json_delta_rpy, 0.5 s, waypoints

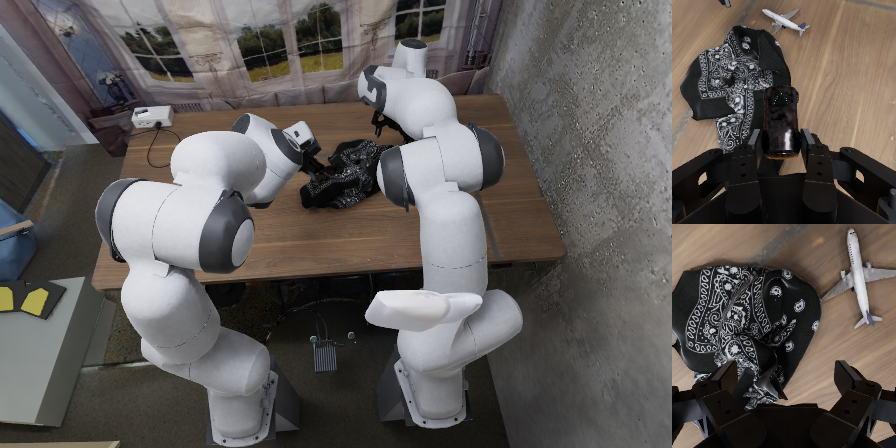R 664 -235 168, -8 8 -99, -59 -81 -2, 85. L 530 -5 205, 20 -55 -81, -94 -33 -1, 34. Camera -200 2 1129, 51 -3 -86, -8 -100 -1

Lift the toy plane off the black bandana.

{"right": {"position": {"x": 34.1, "y": -119.7, "z": -43.7}, "rotation": {"roll": -0.6, "pitch": 1.8, "yaw": 14.8}}, "left": {"position": {"x": -8.0, "y": -79.5, "z": 12.1}, "rotation": {"roll": -0.6, "pitch": 0.6, "yaw": 7.2}, "grip": 0.00}}
